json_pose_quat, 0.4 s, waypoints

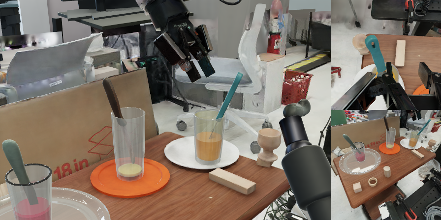R 596 -160 203, -60 -6 -80, -10 99 0, 44. Camera 72 489 434, 65 -68 -35, -72 -69 0
{"arm": {"position": [0.596, -0.160, 0.203], "rotation": [0.318, 0.049, -0.947, 0.014], "gripper": 0.044}}

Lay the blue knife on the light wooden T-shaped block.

{"arm": {"position": [0.596, -0.193, 0.197], "rotation": [0.310, 0.215, -0.924, 0.069]}}
